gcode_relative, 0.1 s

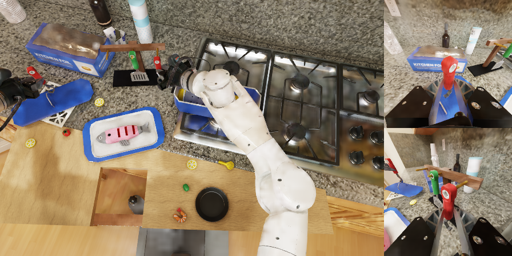R 697 84 148, 56 70 -44, 77 -64 -4, 20. L 622 498 165, 82 -23 -53, -25 -97 5, 20. Camera 174 -56 849, 40 2 -92, 5 -100 0

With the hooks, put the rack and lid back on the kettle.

T1 G91 G1 X1.5 Y0.2 Z0.4 A0.0 B0.0 C0.0 S7.1
T2 G91 G1 X0.0 Y0.0 Z0.0 A0.0 B0.0 C0.0 S8.4
